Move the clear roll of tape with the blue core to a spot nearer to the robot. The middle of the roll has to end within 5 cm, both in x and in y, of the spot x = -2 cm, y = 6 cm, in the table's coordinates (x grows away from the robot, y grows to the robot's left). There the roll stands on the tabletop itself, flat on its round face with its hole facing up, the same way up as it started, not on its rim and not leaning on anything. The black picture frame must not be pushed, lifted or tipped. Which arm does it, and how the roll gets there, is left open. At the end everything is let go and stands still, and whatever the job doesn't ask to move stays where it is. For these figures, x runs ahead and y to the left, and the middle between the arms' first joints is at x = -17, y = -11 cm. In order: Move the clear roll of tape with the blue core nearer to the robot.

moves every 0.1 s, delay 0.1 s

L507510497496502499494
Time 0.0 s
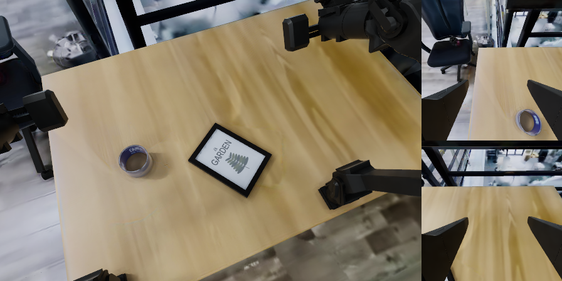C565 R555597371474563573594498535087 L410596312470563572593501538086

L514520495492503498495
L524534491487505497491
L528543489484506496492
L532553488480507495488
L533557489479508495492
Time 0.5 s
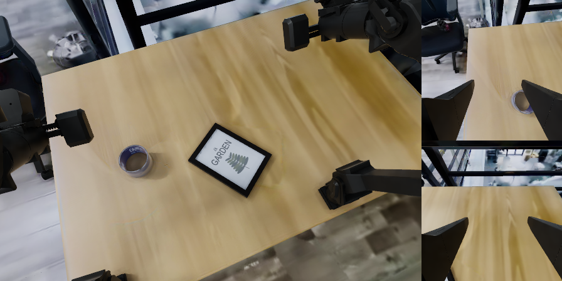C565 R555597371474563573594498535087 L422613307481580557596503528065

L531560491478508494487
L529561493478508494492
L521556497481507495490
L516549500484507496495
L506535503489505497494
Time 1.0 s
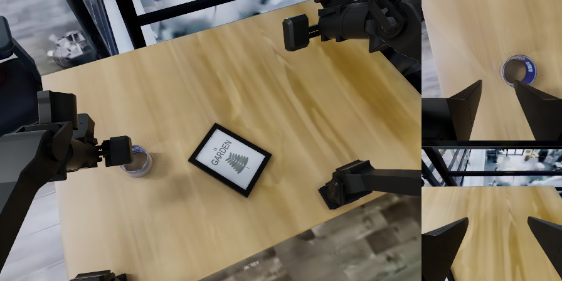C565 R555597371474563573594498535087 L434641304494596528599502515042

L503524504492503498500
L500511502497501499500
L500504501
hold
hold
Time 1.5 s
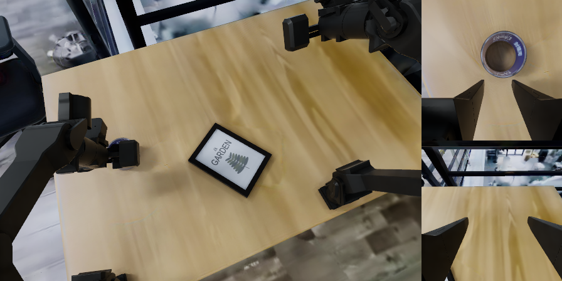C565 R555597371474563573594498535087 L435648304497598521599501512040

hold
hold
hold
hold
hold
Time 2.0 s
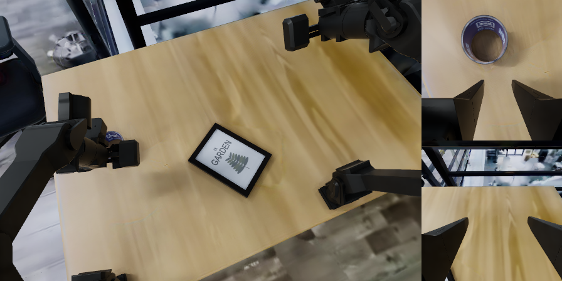C565 R555597371474563573594498535087 L435648304497598521599501512040

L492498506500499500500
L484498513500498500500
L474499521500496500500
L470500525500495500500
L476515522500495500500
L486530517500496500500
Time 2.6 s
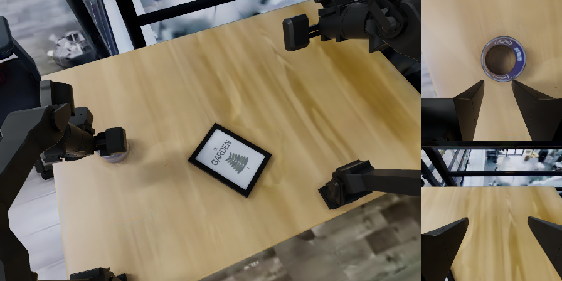C565 R555597371474563573594498535087 L424649314495598521598501518040

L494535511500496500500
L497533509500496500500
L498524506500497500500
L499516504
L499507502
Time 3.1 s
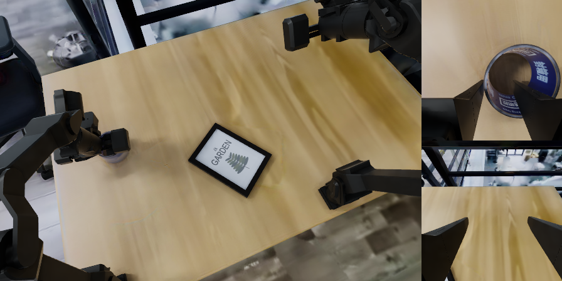C565 R555597371474563573594498535087 L422663318495598521597500523040

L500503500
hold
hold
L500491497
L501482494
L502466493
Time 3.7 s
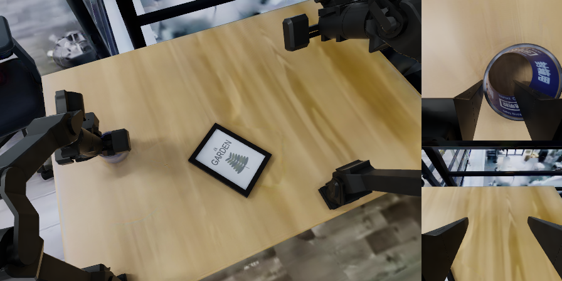C565 R555597371474563573594498535087 L422662317495598520597500523040

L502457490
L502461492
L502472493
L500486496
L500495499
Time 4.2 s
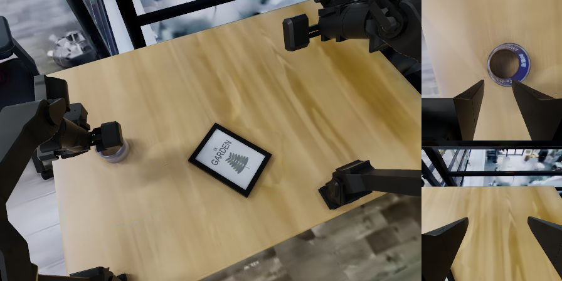C565 R555597371474563573594498535087 L423645313495598521597500523040

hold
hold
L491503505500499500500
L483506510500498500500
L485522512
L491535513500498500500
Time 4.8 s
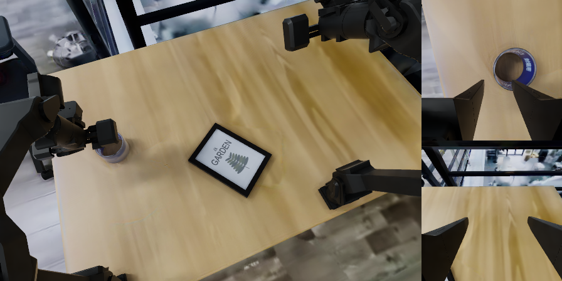C565 R555597371474563573594498535087 L418648316494598521597501526040

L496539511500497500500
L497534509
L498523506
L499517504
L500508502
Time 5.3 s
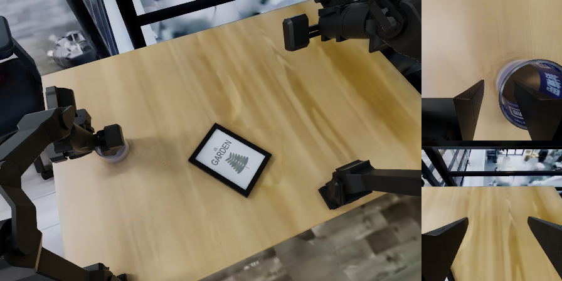C565 R555597371474563573594498535087 L417663320494598521596500528040

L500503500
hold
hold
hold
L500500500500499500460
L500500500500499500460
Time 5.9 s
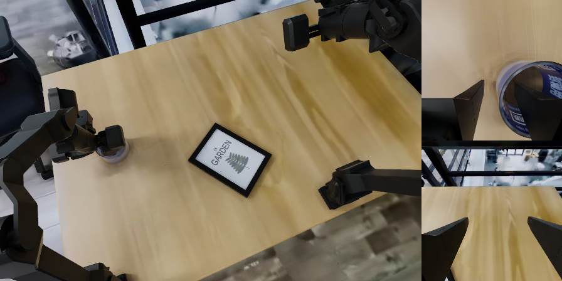C565 R555597371474563573594498535087 L417664320494598520596500528025

L499500500500500500475
L500500500500500500495
L500500500500500500495
L500500501
L501492499
L502482498
L503477495
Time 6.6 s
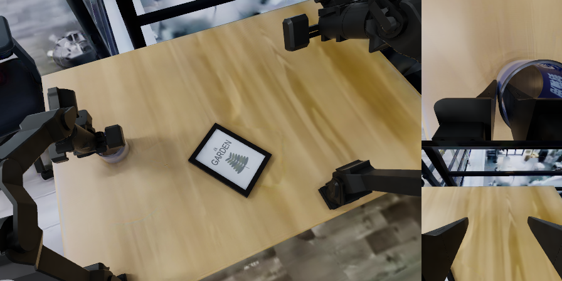C565 R555597371474563573594498535087 L418661319494598520596500528005

L506478492
L504487495
L501496499
hold
hold
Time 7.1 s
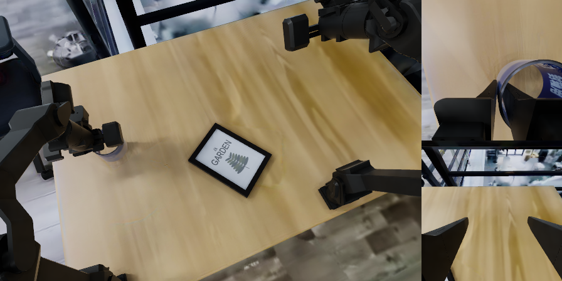C565 R555597371474563573594498535087 L419656318494598520596500528005

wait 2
L507499492500502500496
L513499484500504500495
L523499473500508500496
L529498467500510500496
L534499460500512500495
L536499457500512500496
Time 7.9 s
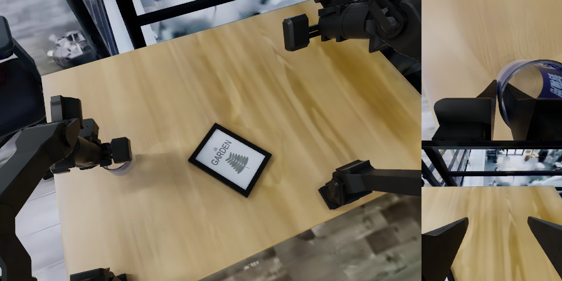C565 R555597371474563573594498535087 L430654304496598521599501516005

L538501456500513500496
L538502456500513500496
L535505459500512500496
L532507462500511500496
L524513471500509500496
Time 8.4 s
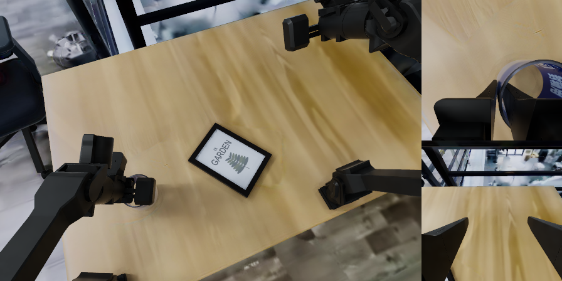C565 R555597371474563573594498535087 L448656283501598522600501493005

L517518478499508500496
L509517489500505500496
L504516496500504500496
L501511500
L500507500
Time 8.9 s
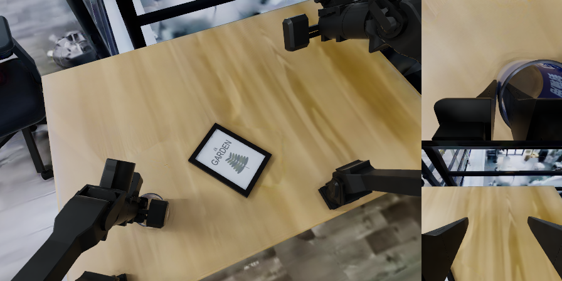C565 R555597371474563573594498535087 L453663278503598521599501484005

L500503500
hold
hold
hold
L500500500500500499514
L500499500500501500514
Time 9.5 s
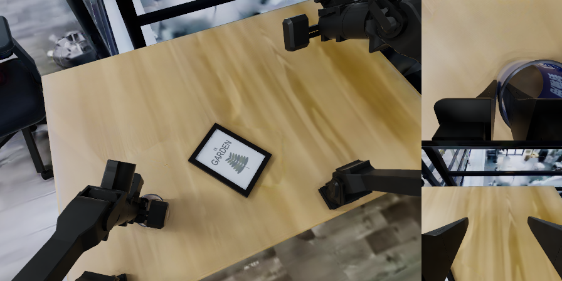C565 R555597371474563573594498535087 L453664277503598521599500484005

L500498499500501500530
L500496499500500500515
L499486497501500500508
L499477495
L499465491
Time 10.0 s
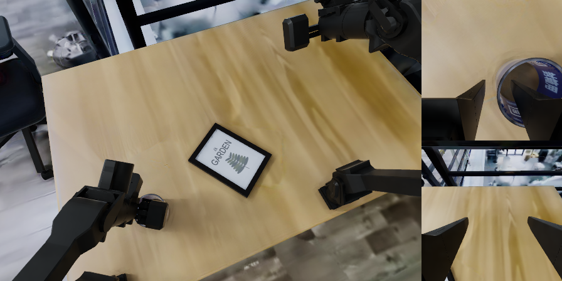C565 R555597371474563573594498535087 L453659276503598521599500484037

L498457489
L498461490
L498471492
L499486496
L499496499
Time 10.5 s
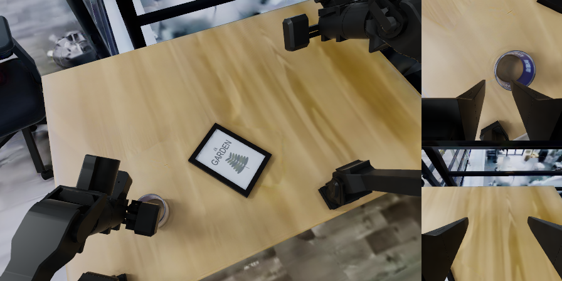C565 R555597371474563573594498535087 L452643273503598522599500483037

hold
hold
hold
hold
hold
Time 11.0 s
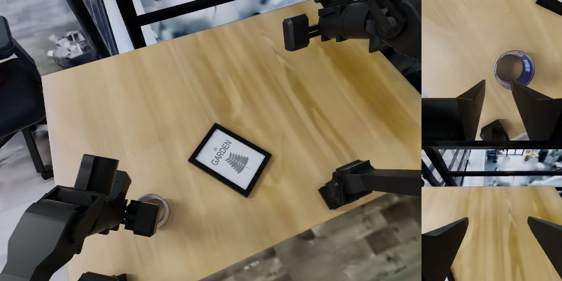C565 R555597371474563573594498535087 L452643273503598522599500484037

hold
hold
hold
hold
hold
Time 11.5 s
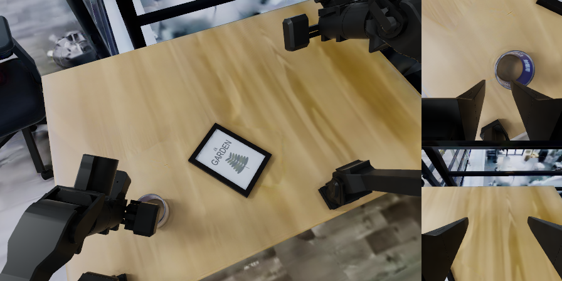C565 R555597371474563573594498535087 L452643273503598522599500484037

hold
hold
hold
hold
hold
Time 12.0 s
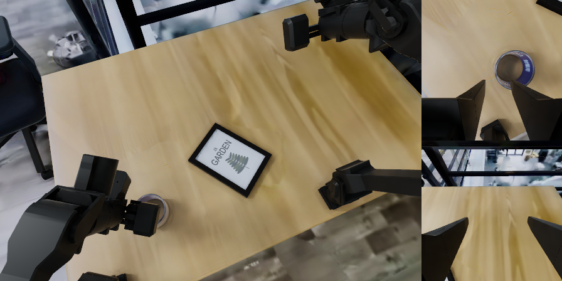C565 R555597371474563573594498535087 L452643273503598522599500484037

done
